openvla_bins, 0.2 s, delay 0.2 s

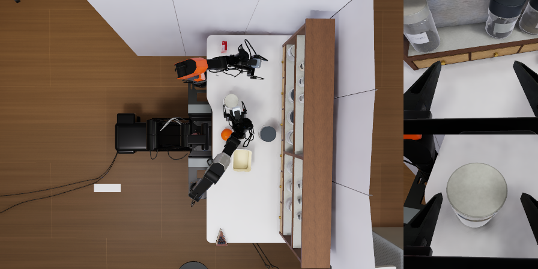R 170 -161 1877, -14 -87 47, 99 -17 -1, 92. L 323 -336 1794, 92 16 37, -19 98 2, 92. Camera 2001, 1 3 -100

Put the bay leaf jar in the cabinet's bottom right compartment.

128 127 129 129 128 128 236 128 128 128 128 128 128 255
